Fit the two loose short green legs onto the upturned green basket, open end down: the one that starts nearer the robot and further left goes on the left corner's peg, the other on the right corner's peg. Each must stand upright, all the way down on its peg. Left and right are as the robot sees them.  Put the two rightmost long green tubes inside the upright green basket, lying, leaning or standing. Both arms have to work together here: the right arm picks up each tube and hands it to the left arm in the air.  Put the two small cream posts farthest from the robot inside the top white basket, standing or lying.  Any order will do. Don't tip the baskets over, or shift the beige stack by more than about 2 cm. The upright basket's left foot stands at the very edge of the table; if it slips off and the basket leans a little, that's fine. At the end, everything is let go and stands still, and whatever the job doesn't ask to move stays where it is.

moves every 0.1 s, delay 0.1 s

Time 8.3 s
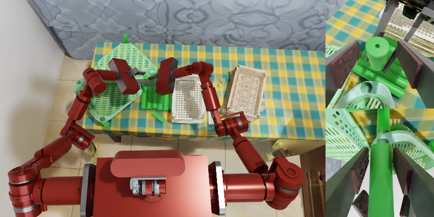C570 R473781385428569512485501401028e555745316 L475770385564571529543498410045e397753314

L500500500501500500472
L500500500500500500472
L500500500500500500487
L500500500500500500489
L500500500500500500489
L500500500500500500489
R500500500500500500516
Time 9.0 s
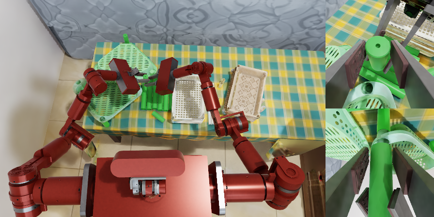C570 R473781385428569512484501401028e555745316 L475769385564571530543499410029e396752314

R500500500500500500516
R500500500500500500506
hold
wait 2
R510491498 L487500507500496500490
R520481497 L474500514500491500490
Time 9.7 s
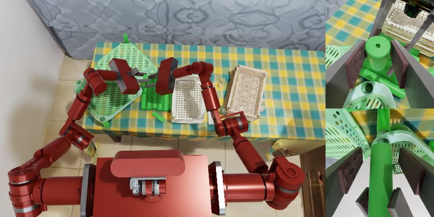C570 R474779385428569513484502401043e557746316 L473769386563571531545499411029e394753314

R523480494503495499500e519504504 L459500523500485500490
R524481492508491498500e521504505 L448500529500482500490
R515491488517483496500 L444501530500481501490
R506502485524475494500 L444501530500480501490
R505506481530468493500 L444501531501480500490
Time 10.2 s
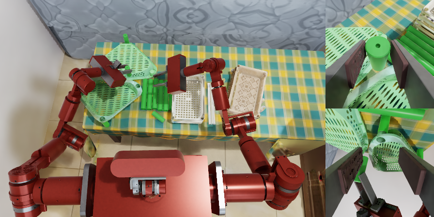C570 R484773380429570511510526404043e565749317 L446769401549571550572499431029e388754312

R506507480534464492500 L443500531501481500490
R505507479534464491500 L443500530500481500490
R505507479534464492500 L443500531500480500490
R505509479532464491500 L448507529500483500490
R505510479531464489500 L452515526500486501490
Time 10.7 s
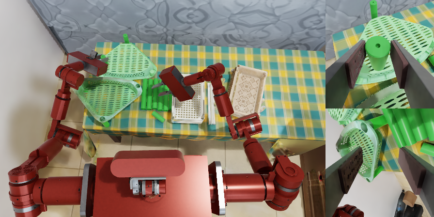C570 R486776368434574510568565467043e570752316 L416771417529571564592499461029e382754311

R504515478525462483500 L464523519500491501490
R503521478520461476500 L475532513500496500490
R502522479518461474500 L485526509
R501522479517462474500e470481510 L490521504
R501520482516466476500e469487503 L496510502
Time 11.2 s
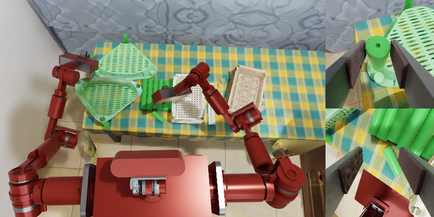C570 R488788356465594504582528550043e568746321 L403784424522571567595499469029e379755310

R500517484514470479500 L499502500
R499519488509479486495
R500522493506487491495
R501521496503494495500e492511489
R501518499e495513488
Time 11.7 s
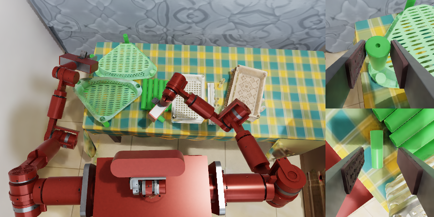C570 R489799351487598512563499578040e559743321 L402785424522571567595499470029e379755310

R499510499
R500502500
hold
hold
L499503492
L497506483
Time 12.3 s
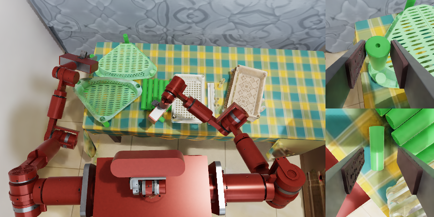C570 R489801350487598512563499578040e558746318 L402784423522571567595499469029e379756308

L497513486
L498519492
L500517496
L500515499
L500508500
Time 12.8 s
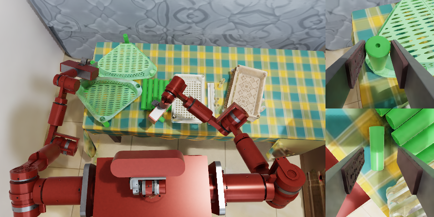C570 R489801350487598512563499578040e558746318 L401792418522571567595499469029e378760303

hold
hold
hold
L500503499
L501506499
L501508499
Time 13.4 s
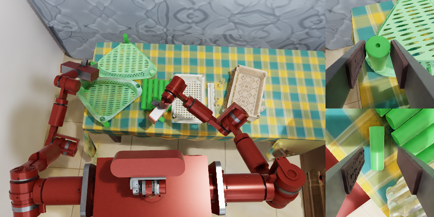C570 R489801350487598512563499578040e558746318 L401794418522571567595499469029e378760302

L500508500
L500509500
L500508500
L500504500
hold
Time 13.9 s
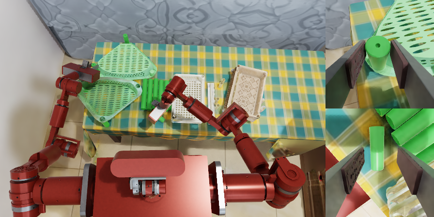C570 R489801350487598512563499578040e558746318 L401798418522571567595499469029e379761301

hold
hold
R494512500500499500500 L500502500
R489525501500498500500 L500504500
R491526500 L500502499
R495522500 L500501499
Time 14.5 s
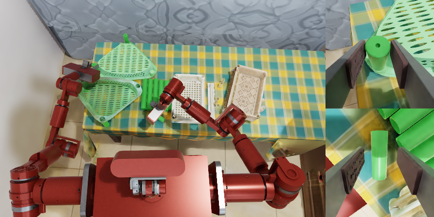C570 R486809351486598512562499579040e556747316 L401798419522570568595499469029e379761301

R497519500 L500501500500500499516
R499517501 L500501500500500499516
R500509500 L500501500500500500507
R500502500e498504495
Re498503496
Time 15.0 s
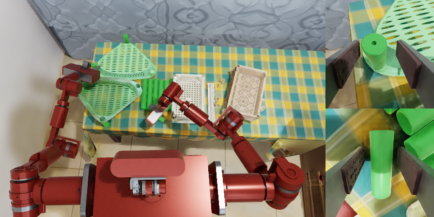C570 R485815352487598512561499579040e555749314 L401798418523570567595499469044e379762301

hold
hold
hold
R500500500500499500478 L499490496
R500500500500499500478 L498480492
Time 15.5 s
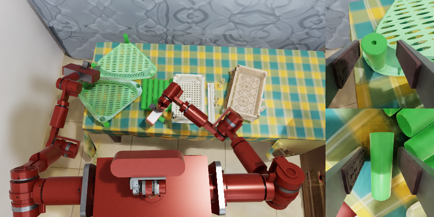C570 R485815352486598512561499579029e555749314 L402798417523571567595499469044e378762301

R500486500500500500490 L501474488499501500500
R500473500500500500490 L504471485499503500500
R499464503498506504490 L509471481499505501500
R498460505496511508490 L514471478499507501500
R496466510493523517490 L522474474498510501500
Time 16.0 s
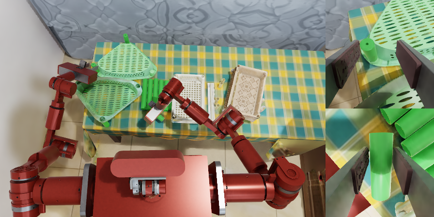C570 R483801351482598509567505574028e556749315 L405783408527572564593499463044e376761301

R495472515490534524490 L527477472497512502500
R495473517488538527490 L529478472497512502500
R495472518487540528490 L529479471497512502500
R495471517487540528490 L531480473498513501500
R496472518487540528490 L532481475499513501500
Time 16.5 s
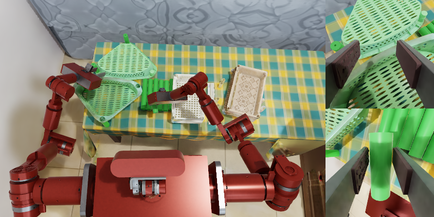C570 R480784361443581517582556507028e563756309 L420771393538576552582499443044e376758305

R495480519480535527490 L535484478499512501500
R494486520473530527490 L536486481499512500500
R492493520466523527490 L538487483500513499500
R491498521462517527490e497492510 L539489486501513499500
R491498522461516527490e500490513 L543492490501512498500e522497507
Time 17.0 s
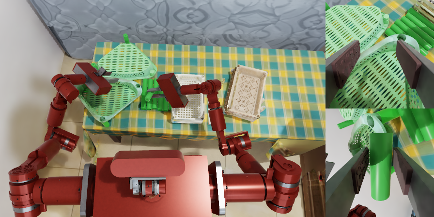C570 R476779371419556515534566433028e561761301 L440763383549576542566499425044e382755310

R493498524462517527490 L545495494502512497500e524498505
R493498521467515524490 L542497496502511497500
R494498518471513521490 L538497497502510497500
R495499515475510518490 L533497497502509497500
R496500512480508514490 L529498498501507498500
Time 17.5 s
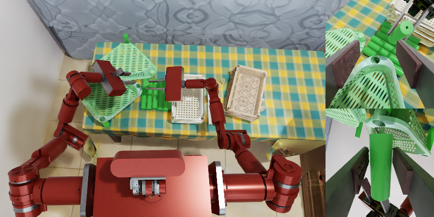C570 R474780382404527513492517402028e560757305 L462762381561573533549498413044e390753313

R498499509487506509490 L522499499501505499500
R499499506492504506490 L516498499501504499500
R499499503496502504490 L508499500e497497503
L502499500e495498502
hold
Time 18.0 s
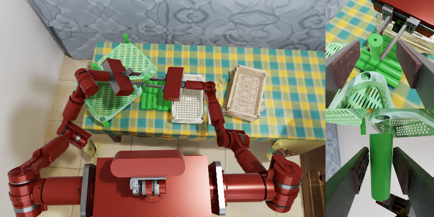C570 R473779384403518516484500401028e559756306 L469761380564571529543499410044e393752315

hold
hold
L505507503
L510514507
L511516508
L511517507
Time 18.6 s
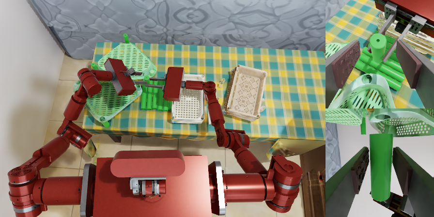C570 R473779384403518516484501401028e559756306 L472766383564571530544499410044e394752315

L510514506e497500501
L508511505e495498502
L504507503
hold
L500500500500500500473
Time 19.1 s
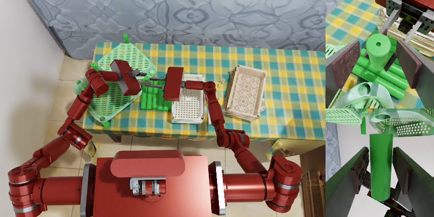C570 R473779385403518516484501401028e559756306 L476771385564571529544498410044e394752314

L500499500500500500473
L500499500500500500488
L500500500500500500489
L500500500500500500489
L500500500500500500489
R500500500500500500516
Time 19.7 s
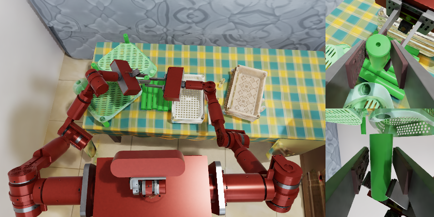C570 R473779385403518516484501401028e559756306 L476771385564571529544498410029e394752315

R500500500500500500516
R500500500500500500506
hold
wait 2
R513497498
R525495496
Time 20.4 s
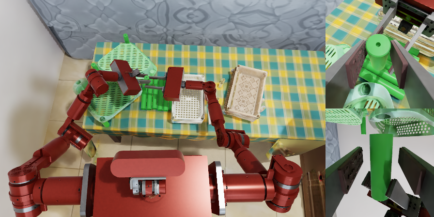C570 R474777384403518516484502401043e561756307 L476771385564571529544498410029e395752315

R531495493503496496494 L503500512500495500490
R533497489505493493494e525506503 L505500524500489500490
R520500486510486485500e523493517 L508500539501483499490e514490508
R508503483516478478500 L511499549501478499490e520484511
R506504481520473474500 L510507548501481500490
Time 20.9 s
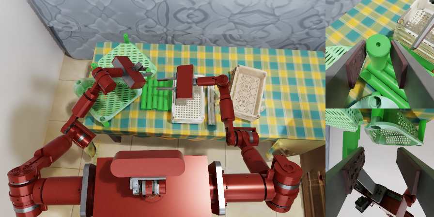C570 R487777378407537500507518402039e568754311 L478772401554571545565498424029e400748317

R507504480521471471500 L510516545501485501490
R507503481522470470500 L507523534500490500490
R506503480522470470500 L506526522500496500490e501487510
R506502480522470470500 L504519515e494487511
R507504480522470470500 L501516509
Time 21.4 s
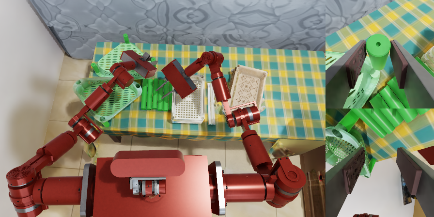C570 R490780366449584482571530436039e562738324 L482783417546571553576499435029e408742321

R506503481522470471500 L501507504
R505503480521470471500
R504504482518474474500 Le491494506
R503504485517478478500 Le489493507
R503522487511486486500
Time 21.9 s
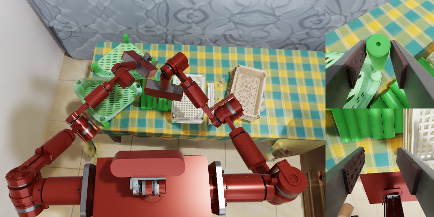C570 R493781357501600507600500490039e547733321 L482785418546571553576499435028e406739323

R502539489505493493500
R503548490502497497500
R503551491
R503544496 Le491493506
R502536500 Le491493506
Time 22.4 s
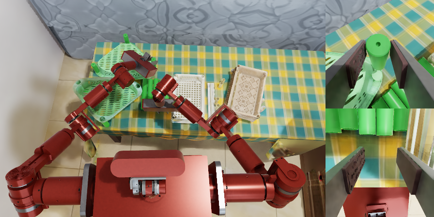C570 R494805352507599511600493496038e547743315 L483785418547571553576499435028e405739324

R501522505
R501510510
R501505507
R500501502
hold
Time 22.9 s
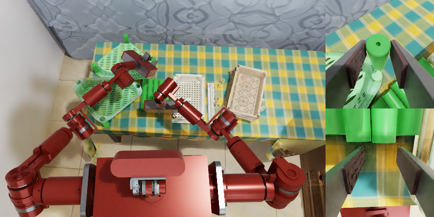C570 R495812355508599511600493496038e547745313 L483785418547571553576499435028e404737325

hold
hold
hold
L494504496
L488508492
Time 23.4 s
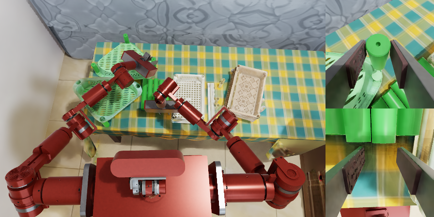C570 R495812355508599511600493496038e547745313 L482784418547570553576499435028e402738325

L490515493
L494520496
L498517498
L500514499
L501507500
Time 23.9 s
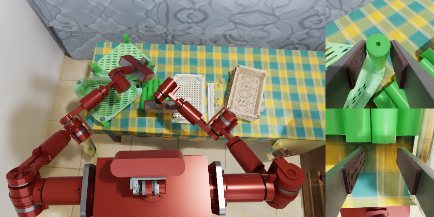C570 R495812355508599511600493496038e547745313 L478793416546571553576498436028e399742322

hold
hold
hold
L502501498
L505503497
L504507498
